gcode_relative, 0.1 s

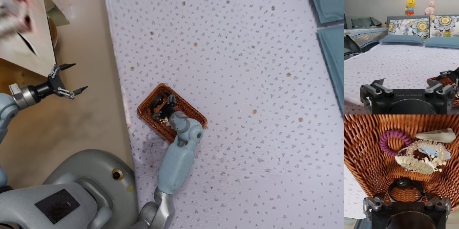R 566 78 34, 7 72 -69, -99 -3 -14, 96. L 419 325 248, 92 -27 -29, -29 -96 0, 104. Camera 453 -126 1166, 10 9 -99, 68 -73 0

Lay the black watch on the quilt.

T1 G91 G1 X-0.4 Y-0.1 Z-0.5 A-0.2 B0.1 C0.3 S73.4
